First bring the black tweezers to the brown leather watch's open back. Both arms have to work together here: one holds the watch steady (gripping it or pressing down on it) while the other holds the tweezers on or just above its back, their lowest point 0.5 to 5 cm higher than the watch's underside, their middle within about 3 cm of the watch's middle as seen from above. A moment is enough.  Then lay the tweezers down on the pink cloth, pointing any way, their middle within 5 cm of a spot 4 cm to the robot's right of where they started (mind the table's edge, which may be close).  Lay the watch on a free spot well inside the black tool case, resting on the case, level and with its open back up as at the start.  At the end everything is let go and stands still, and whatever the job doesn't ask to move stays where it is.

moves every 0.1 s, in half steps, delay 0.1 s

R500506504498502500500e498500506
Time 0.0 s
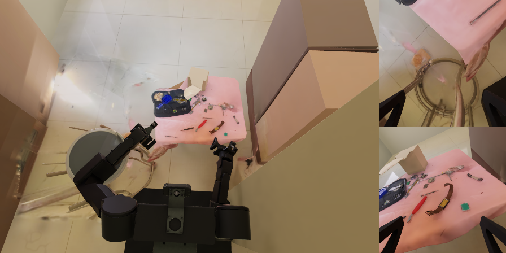C567 R552802361505533594593534484099e546804241 L440804365502595532570522432099e379762297

R503518518492506500500e499502522 L506498500
R500538534484510503500e496502544 L508498500
R489552557478514503500e491502572 L506498500
R479556571474518503500e484500595
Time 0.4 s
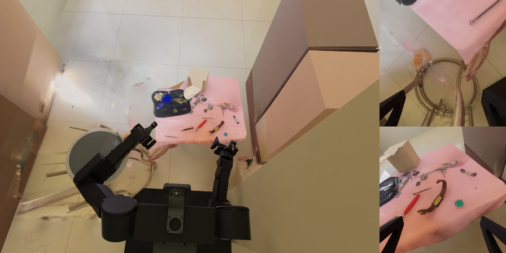C567 R555809364513542590590532472099e545804247 L440804365502595532570522432099e379762297

R470560576470518503500e481494607
R465558574468520502500e479488613
R465546572468522498500e480480619
R463530568470522493500e478472621
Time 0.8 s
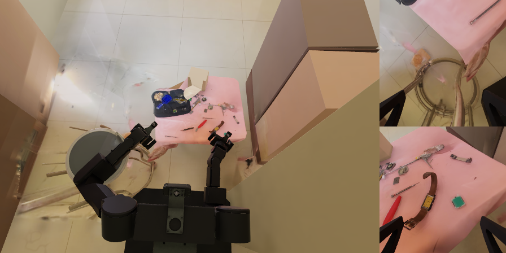C567 R553819376528560575583524450099e542802265 L440804365502595532570522432099e379762297

R463512562474522491500e478464617
R466496554477524489500e477458611
R470484545481522487500e479456601
R474474539485518487500e482456587
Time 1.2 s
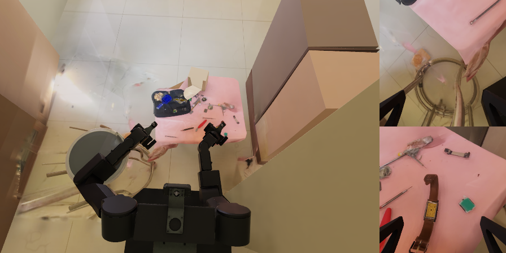C567 R549819385545568557572509432099e539796285 L440804365502595532570522432099e379762297

R479470531491516486500e483460573
R483474525495512488500e487466555
R485482517496506492500e490478535
R488490511e493488518
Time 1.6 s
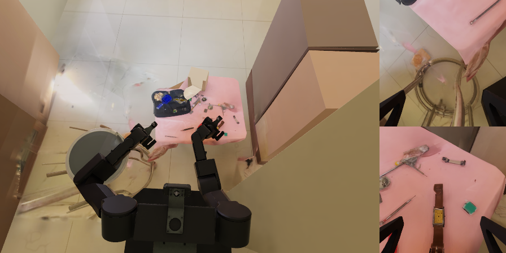C567 R547815388555567549566501425099e537791295 L440804365502595532570522432099e379762297

R492494508
R494494506
R492494506
R494492508
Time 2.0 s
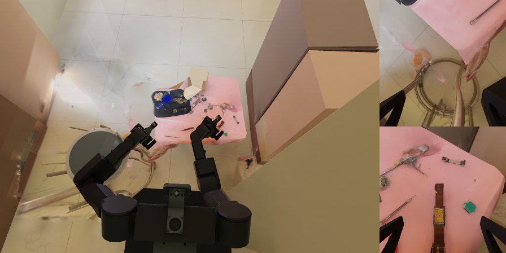C567 R547816388556568548566500425099e536790296 L440804365502595532570522432099e379762297

R492492508
R494492506
R492492508
R492492508
R492492508
R492492506
R492490508
R494492506
R496492506
R496494506
R496492506
R496494506
R496494506
R496492506
R496492504
R496492506
R496492506
R496492506
R496506506502500500460 L521496521500508492460
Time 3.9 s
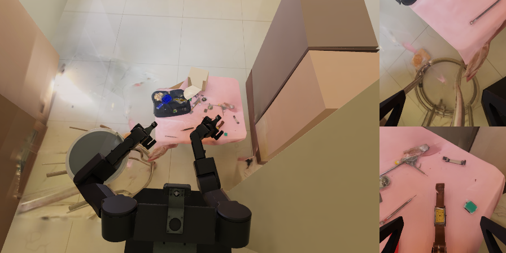C567 R547815389556568548566500425099e536790296 L440804365502595532570522432099e379762298

R496520506502500500460 L544490542501516486460
R494532502498500502465 L547484556501514486462
R498536498498502502485e510496508 L547484558501514484482e523470553
R500538498e516494509 L547488556501516484500e523464553
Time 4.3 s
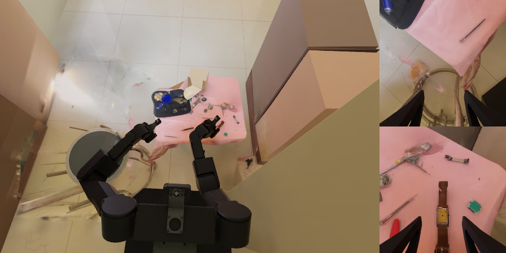C567 R545821389554569548565503424050e535790297 L450802372518593532563514424047e383760304

R506524504498498494500 L535490554500516492500
R520526503 L543492554499514488500
R522530503 L551492556499516486500
R518534499 L544492552499514486500
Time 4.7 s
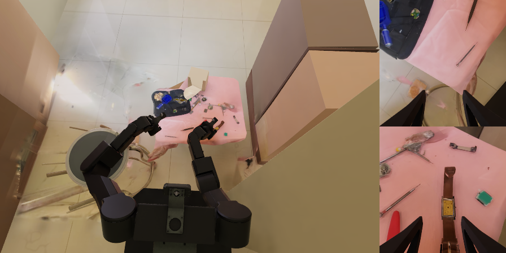C567 R543826390555567550567501425050e535789298 L459799381531590529553510415047e388756312

R512536497 L543492556499514486500
R512534499e513494511 L547496556499516486500
R506532500e515492513 L545498554497514488500
R510512504500500494500 L548508548497512488500
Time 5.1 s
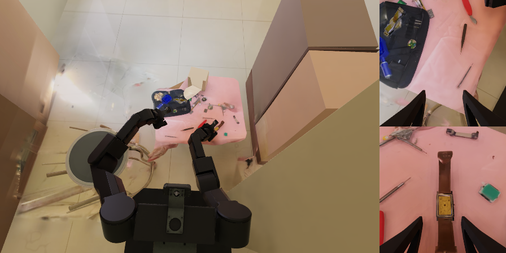C567 R543832389555568549566502425050e535789298 L470797390544586525541505409047e397754320

R516506501 L552518544499512486500
R516506497 L552526540497512488500
R514506497 L549540524498510492500
R516506497e522496507 L543550516498506496500
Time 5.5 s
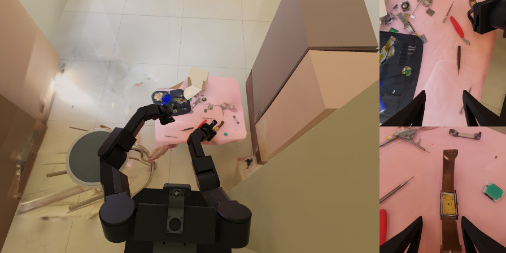C567 R543832390555567549566502425050e535788299 L482801396556580521532502405047e407752327

R516506497e524494509 L540558504496508496500
R518504499 L536564494
R516506497 L531562489
R518506497 L525562481500500500500
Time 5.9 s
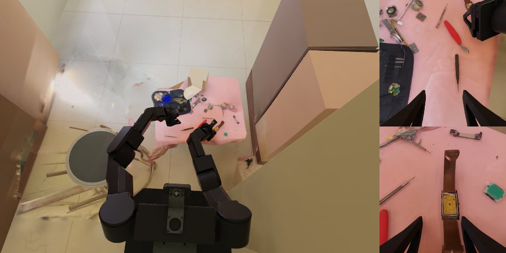C567 R543832390555567549566502425050e537787300 L490809396559579519528502404047e416754330

R518506495 L517552479
R518506495 L513556473494500502500
R518506497e524496507 L511548479
R518504497e526494507 L513544481
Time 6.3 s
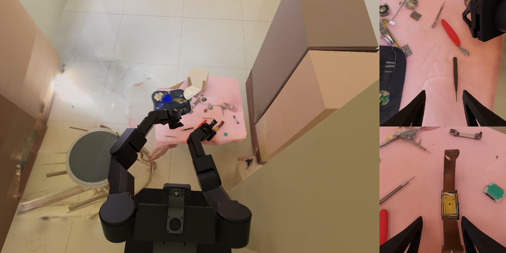C567 R543832390555567549565502424050e537787300 L493816394560578519528502404047e418756329

R518504497 L513542479
R518504495 L507538482
R518506495 L505532484
R518504495 L505532486
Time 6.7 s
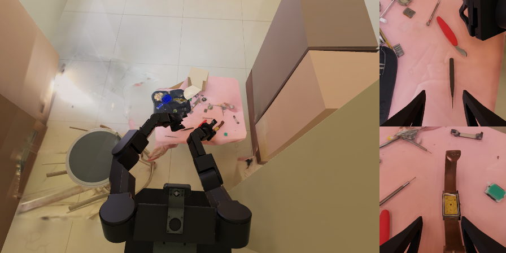C567 R543832390555568549566502425050e539786302 L495820392560578519528502404047e420758328

R520506495 L507530486
R518506495 L507530484
R520506493e522498503 L505530484
R520508493e522498503 L503526486
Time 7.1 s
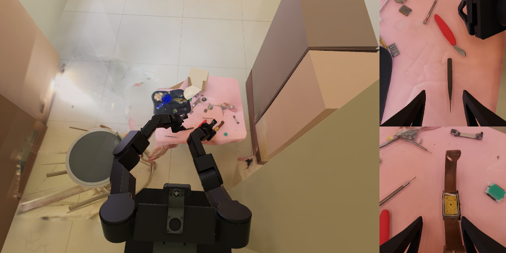C567 R542832390555567550566502425050e539786302 L496823391560578519528502404047e421759328

R520504497 L504520490
R518504497 L502516492
R520506495 L500516492
R520506493 L500516492
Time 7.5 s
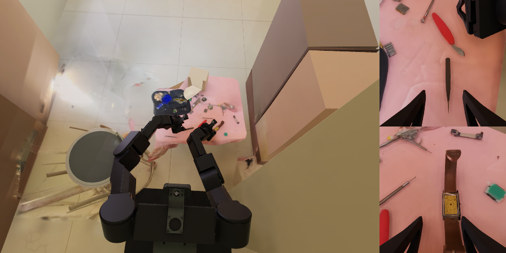C567 R543832390555568549566502425050e540786302 L496823391560578519528501404047e422759328

R520506493 L498516492
R518504495 L498516492
R520504495 L500516492
R518504495 L500516494
R518504495 L498516492
R518504495 L500516492
R518506495 L500514492
R518504495 L500514492
R524506493 L502530490496500504491
R528506495 L503542488496500504491
R532504494 L503548486496500504494
R534504494 L501536486
R534504494 L497534486
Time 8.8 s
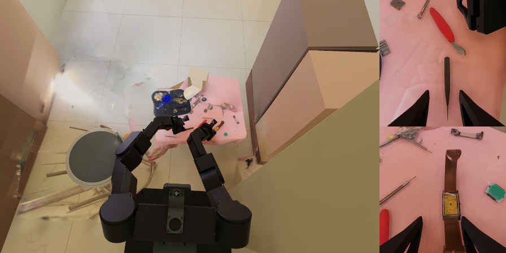C567 R543832390555568549566502425050e541786302 L497828390559579518528501404038e424760328

R532504492 L499532488
R524506493 L499534486
R526506493 L501536486
R526506493e524498501 L501536486
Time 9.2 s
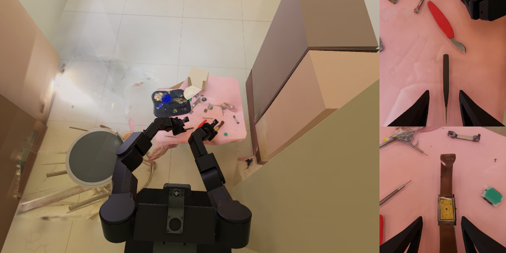C567 R545832390555568549566501425050e542786303 L497830390559578518528501404038e425760328

R526506493e524498501 L499534486494500504500
R526504495 L499528486496502504500
R522504495 L500522490
R522502495 L500516492
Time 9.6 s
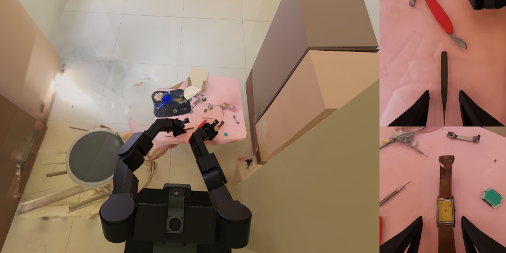C567 R545832390555567550566502425050e544785303 L497833389559579518528501404038e426761328

R522504495 L498516492
R522504495 L498516492
R522504495 L498516492
R522502495 L500516492
R522502495 L498516492
R522504495 L498516492
R522504495 L500516492
R522504495 L500516492
R522504495 L498516492
R522504495 L498516492
R522502495 L500516492
R522502495500504496460 L498516492496500504462
R520504495500502498460 L500516492496500502462
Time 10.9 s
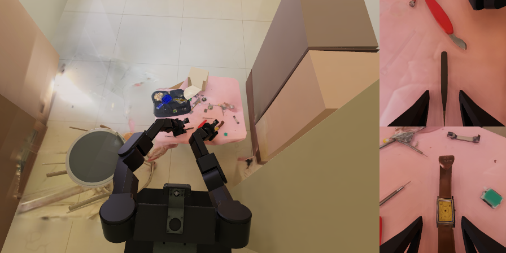C567 R546832390555567549566502425037e544785303 L498833389559579517527500404025e426761328

R516504495498502498464 L498516494498500502476
R516504495498502498478 L498516492498500502494
R514504495500502498478 L498516492498500504494
R514506495500502498478 L498516490498500504494
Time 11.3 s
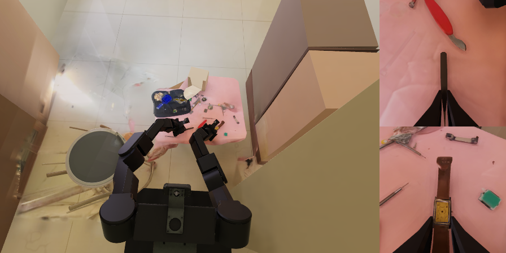C567 R546832390555567549566502425023e544785303 L498833389559579518528500404007e426761328

R506488498 L502488490492496502494
R500470498 L508462490484492499494
R494456502 L512460491482490493494
R494444510 L510468500482486493494
R499452516506498498490 L502484500482486495494
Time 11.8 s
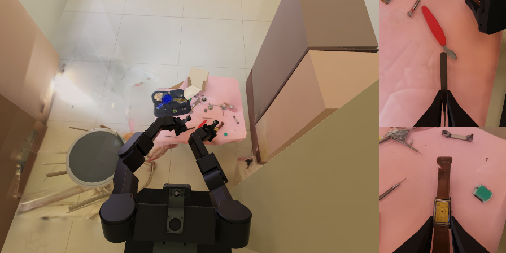C567 R545829387556570545564498423023e545785304 L500826388558580511534488407007e426761328

R505466518508498498490 L508490496484490495494
R511482512 L508494494486490495494
R510488506 L512496495488492495494
R510490506 L510502494494496496494
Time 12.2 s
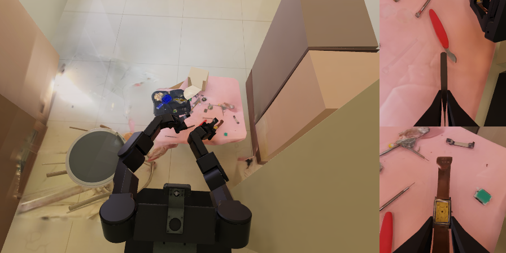C567 R544827389555569547565500424023e545784305 L500823388560580508540479410007e426762328

R510488506 L508506494
R510490506 L504508494
R510488506 L502508494
R510490506 L502508494
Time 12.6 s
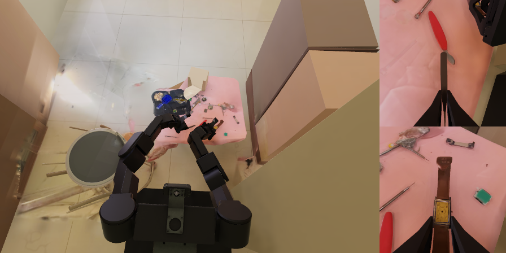C567 R544827389555569547565500424023e545784305 L501823388560579508540479411007e426762327

R510490506 L502508494
R510490506 L502508494
R510490506 L502508494
R510490506 L502506494
R510490506 L502506496
R510490506
R510490506
R506490504
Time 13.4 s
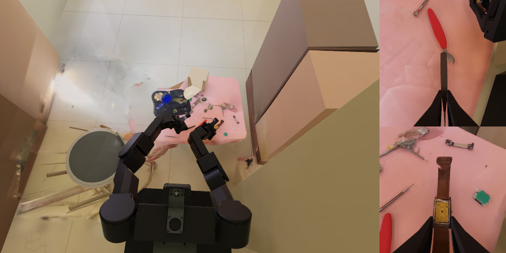C567 R545826389556568547565500424023e546784305 L501824387560579508540478411007e426762327

R502492504
R500494504
R500494504
R500496502
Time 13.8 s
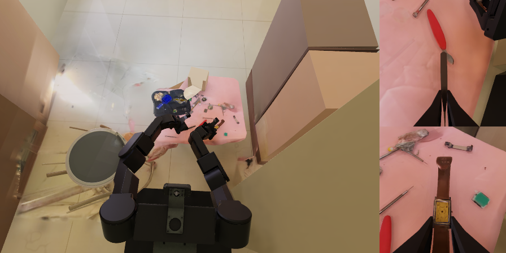C567 R545826389556568548565500424023e546784304 L501824387561579508540478411007e426763327

R500494504
R500496504
R500496504
R500496502
R498496502
R500496502
R500496502
R500494504
R498496504e500498502
R492496510502494502490e500502498
R483498517504486506490e500508490
R475500517504482508490e499514482
R471506513505478512490e499520474
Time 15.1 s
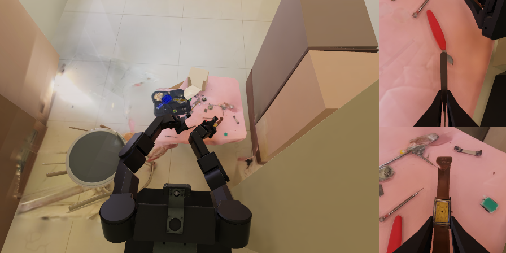C567 R543823394550566555571504430023e546785303 L501824387561579508540478411007e426763327

R464514508505474514490e496528464
R462520498503472512490e494534454
R460516498503470512490e494534452
R456508496505466512490e492534450
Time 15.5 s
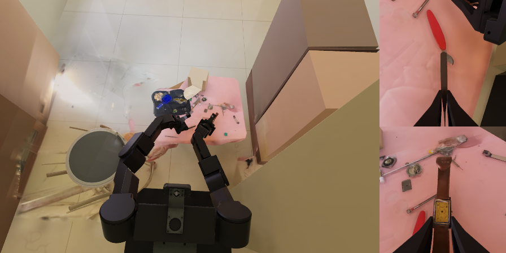C567 R536823398532566567585512448023e547789298 L501824387561579508540478411007e426763327

R462502492504466508490e491534446
R465504482504466506490e489534444
R469506475502466504490e489532442
R471506469500468502490e487530443
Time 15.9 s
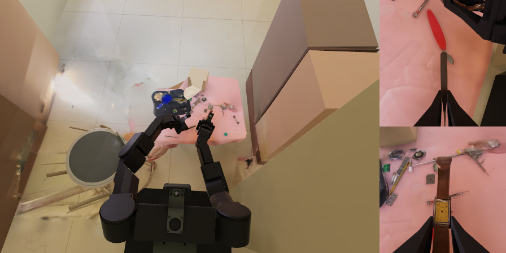C567 R530821399512564576596514474023e547794290 L501824387561579508540478411007e426763327

R478508465498470500490e485528445
R480508461498470498490e483526445
R484512455498474496490e481524445
R488516453496478494490e481522447
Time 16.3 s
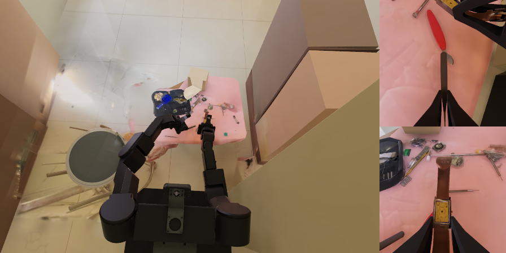C567 R529820394498563577600508496023e546798281 L501824387561579508540478411007e426763327

R490520452494480494490e482518453
R492518456494482494490e482516459
R494516460494486496490e484512463
R492516466494492498490e485510471
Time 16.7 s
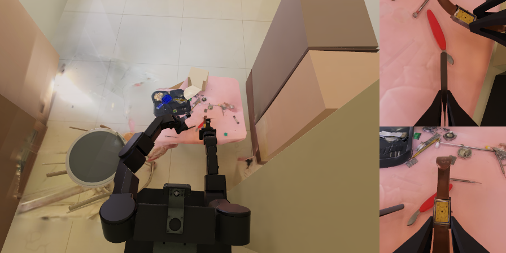C567 R529822387492566575599501510023e545800275 L501824387561579508540478411007e426763327

R489514475e485508477
R485512483e485506485
R483512485
R485512487
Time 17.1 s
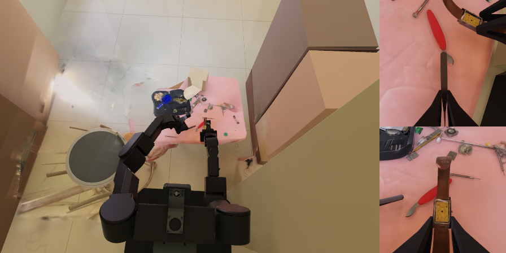C567 R530822386492567574599500511023e545801273 L501824387561579508540478411007e426763327

R485512487
R485514487
R485514487
R485514487
R485514487
R485514487
R487510489
R494504494
hold
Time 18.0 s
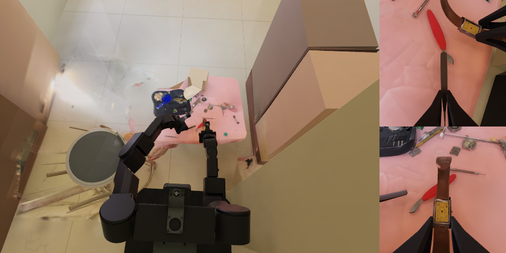C567 R528824384491568573599502511023e543801272 L501824387561579508540478411007e427763327

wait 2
L516490499488492497494
L532480496476484495494
L546470496474482491494
L550466494474484491494
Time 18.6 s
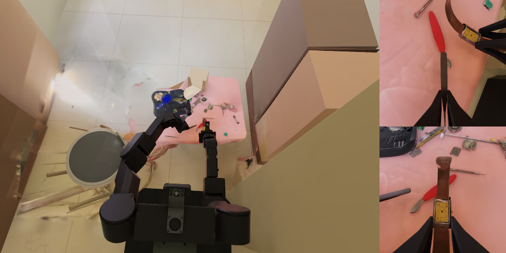C567 R528824384490567573599502511023e543801272 L506821387562579503547466419007e430763327

L542468494472482491494
L542468496474482491494
L546474498476482491494
L546480498478486491494
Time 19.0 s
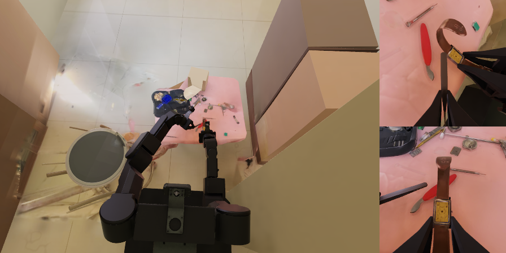C567 R528824384490567573599502511023e543801272 L513816386565576496556449435007e435764327

L536488498482490493494
L524496505488490497494
L516498507490492498494
L518496505492494498494
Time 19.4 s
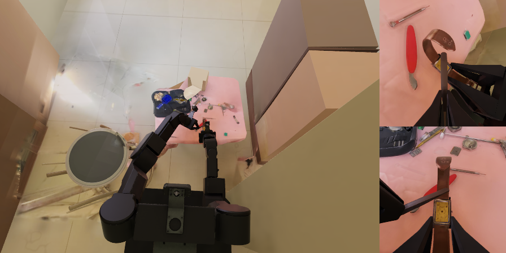C567 R528824384490567573599502511023e543801272 L519817385568573492558440445007e441764327

L520490509494494496494
L519484513496494496494
L515486513494494498494
L515486511494496498494
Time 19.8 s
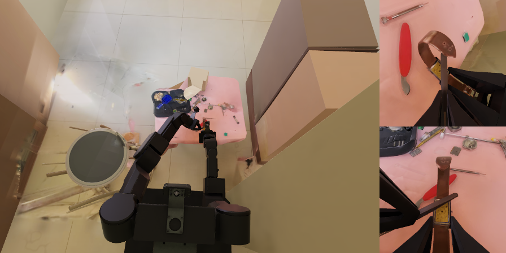C567 R528824384490567573599502511023e543801272 L522818384569572490559436450007e444764328

L513486511
L507486512
L503486512
L501486512
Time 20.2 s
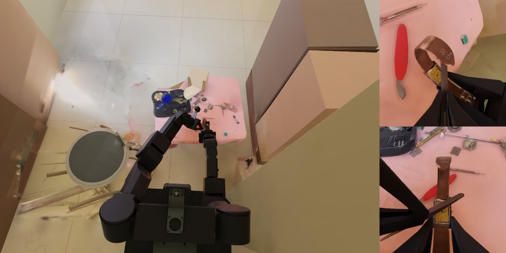C567 R528824384490567573599502511023e543801272 L523818384569572489560435453007e447763328

L503484512
L502482510
L502482510
L504482510
L502484510
L502482510
L504482510
L504482510
L502482510
L504482510
L482478509514502501494
L462474508526504507494
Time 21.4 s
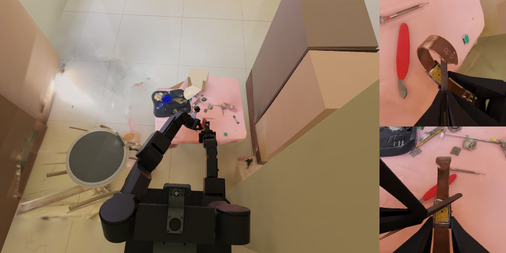C567 R528824384490567573599502511023e543801272 L524817385569572490560436452007e444763328

L448476508535508510494
Re526498503 L438504499531508513494
Re530498505 L450516496529510513494
R496500498500492496490 L460516498529510513494
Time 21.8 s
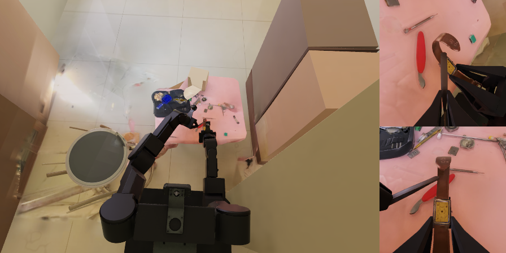C567 R525823384489567573599504511023e544801272 L514815387563577504562453437007e435766326

R516504495500510496490 L464522502529508513494
R524508491502524496490 L464530500529508513494
R511512483500528498490 L464544498527510515494
R493512480498526504490e479504489 L468548498527510515494
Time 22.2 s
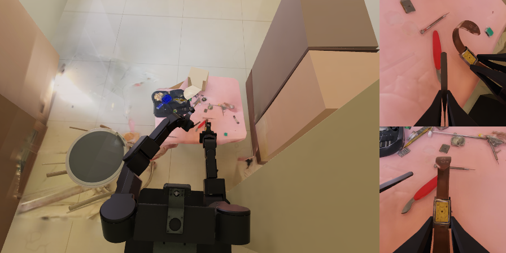C567 R531825382502568573600500497023e543801271 L509819389558580518561472426007e430768324

R493508486500526504490e490500496 L474550499525508513494
R496506492502518498490 L478548495521506511494
R500512494500514498490 L480542495515504511494
R496522492498512500490 L482538495510504510494
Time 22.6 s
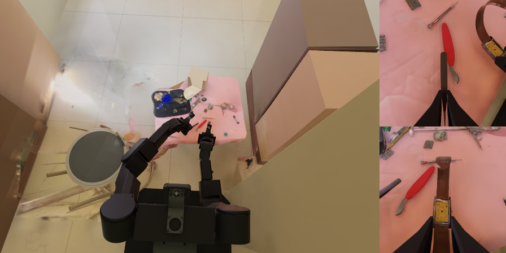C567 R532825380514567573598501480023e540802270 L507827389553580528559488420007e428769323

R492528494498510500490e508498508 L482532499510502508494
R494534494496506500490e521498511 L482532497506502508494
R492532496496500496490 L482534493504502508494
R512526499496506496490 L482532497506502508494
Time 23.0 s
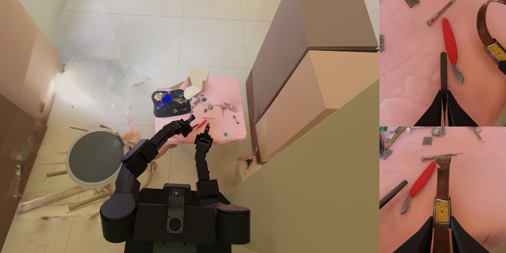C567 R529828379517567572596504474023e538802270 L507830390552579532558495419007e429770322

R512526499496506496490e521496513 L486528495506502508494
R506522502498506498490e523496517 L484528495504500508494
R502516504 L488522495
R510508508 L490518494
